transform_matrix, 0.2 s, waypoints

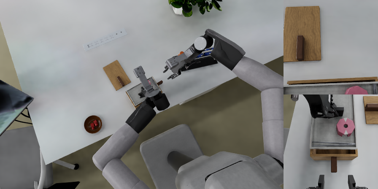R 520 -94 169, -6 60 -80, 99 10 0, 36. L 500 59 123, 43 5 -90, 11 -99 0, 10. Camera 283 172 1120, 20 -9 -98, -41 -91 0
right matrix: -0.083 0.995 -0.061 0.520 0.796 0.104 0.596 -0.094 0.599 0.001 -0.801 0.169; gripper: 0.036
left matrix: 0.895 0.107 0.432 0.500 0.096 -0.994 0.046 0.059 0.435 0.000 -0.901 0.123; gripper: 0.010

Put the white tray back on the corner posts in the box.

right matrix: -0.085 0.995 -0.061 0.520 0.797 0.104 0.595 -0.094 0.599 0.002 -0.801 0.169; gripper: 0.038
left matrix: 0.894 0.111 0.434 0.500 0.100 -0.994 0.048 0.055 0.436 0.000 -0.900 0.116; gripper: 0.000
